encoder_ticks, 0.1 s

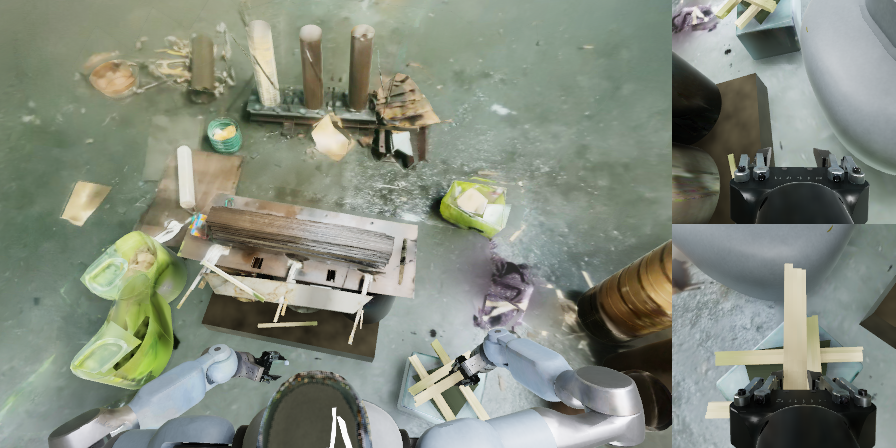R joints 15 16 -102 89 -4 19 -35, 220 -414 346, -17 23 -96, 87 48 -4, 30. L joints 59 -28 20 -106 19 2 35, 245 168 343, 11 -48 -87, -92 29 -27, 56. Camera 31 -25 1736, 49 1 -87, 2 -100 0
2217,2231,889,3057,1998,2260,1652,30,2724,1729,2275,847,2259,2072,2447,56

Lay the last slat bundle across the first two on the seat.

2116,2249,893,2983,1950,2284,1764,0,2724,1729,2275,847,2259,2072,2447,56
